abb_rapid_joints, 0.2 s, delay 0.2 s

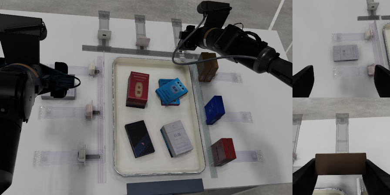R joints 29 116 -86 -42 30 58, 506 -123 134, 70 -1 -72, -2 -100 -1, 53. L joints -3 58 -52 -1 48 0, 279 284 259, 63 -2 -77, -4 -100 0, 72. Camera -8 199 719, 45 -23 -87, -9 -97 21
T_ROB_R: MoveAbsJ [28.6,116.3,-86.2,-42.4,30.1,58.5], vmax, fine, tool0;
T_ROB_R: g_MoveTo 52.5;
T_ROB_L: MoveAbsJ [-2.8,58.0,-52.3,-0.8,48.3,0.3], vmax, fine, tool0;
T_ROB_L: g_MoveTo 71.9;

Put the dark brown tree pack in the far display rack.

T_ROB_R: MoveAbsJ [27.5,120.2,-89.1,-42.3,28.8,58.5], vmax, fine, tool0;
T_ROB_R: g_MoveTo 48.2;
T_ROB_L: g_MoveTo 71.0;
